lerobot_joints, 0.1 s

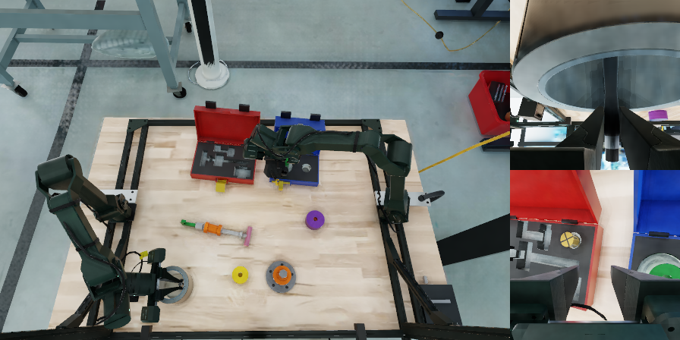R joints -17 113 89 -42 16 -110, 189 -30 112, 38 30 -87, 4 -95 -30, 34. L joints -66 89 46 -24 -45 122, -233 223 90, 3 -75 -66, 100 3 2, 11. Camera -304 10 1007, 43 -1 -90, 0 -100 1
{"right_j1.pos": -16.9, "right_j2.pos": 113.4, "right_j3.pos": 89.0, "right_j4.pos": -41.7, "right_j5.pos": 16.2, "right_j6.pos": -109.9, "right_grip.pos": 42, "left_j1.pos": -66.1, "left_j2.pos": 89.0, "left_j3.pos": 45.7, "left_j4.pos": -24.1, "left_j5.pos": -45.0, "left_j6.pos": 121.8, "left_grip.pos": 13}

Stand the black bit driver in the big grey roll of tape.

{"right_j1.pos": -16.9, "right_j2.pos": 113.4, "right_j3.pos": 89.0, "right_j4.pos": -41.7, "right_j5.pos": 16.2, "right_j6.pos": -109.9, "right_grip.pos": 43, "left_j1.pos": -66.1, "left_j2.pos": 89.0, "left_j3.pos": 45.7, "left_j4.pos": -24.1, "left_j5.pos": -45.0, "left_j6.pos": 121.8, "left_grip.pos": 0}
